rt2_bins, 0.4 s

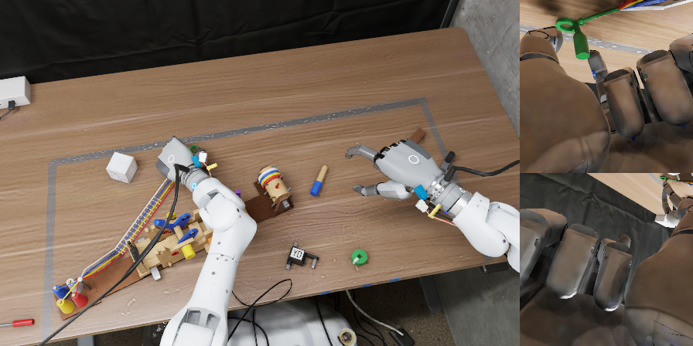R 480 -210 225, 43 45 -78, -86 -7 -51, 57, tips -69 -129 234, -66 -198 235, -30 -145 134, -9 -147 131, 10 -153 122. L 719 135 30, 47 -17 -87, 48 87 9, 30, tips -61 149 224, -61 190 225, -30 153 127, -9 155 123, 10 160 115. Camera 47 80 1131, 46 -9 -88, -19 -98 0

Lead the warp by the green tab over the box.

0 128 128 128 128 128 128 95 128 128 128 128 128 128 128 128 128 128 128 128 128 128 128 129 128 126 130 126 129 208 130 132 127 130 123 127 128 128 128 128 128 128 128 128 128
